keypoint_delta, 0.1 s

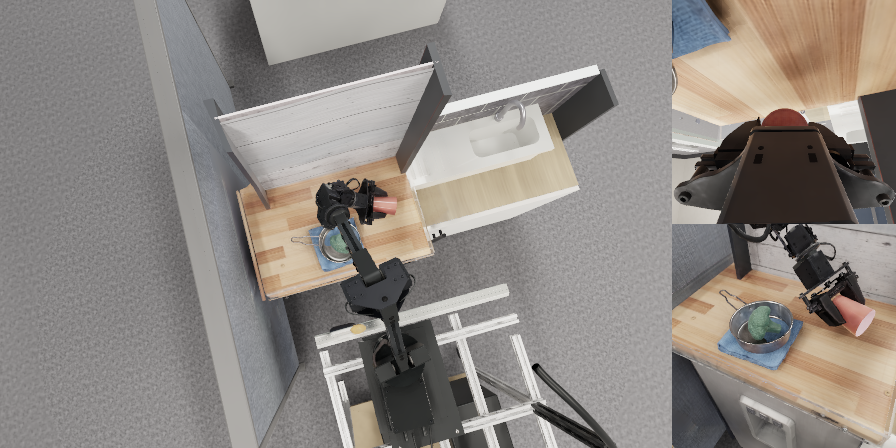R 102 934 194, 74 67 0, 7 -7 100, 39. Camera 988, 0 99 16, 100 0 0

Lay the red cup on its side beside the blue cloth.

R504533507517481516510489483
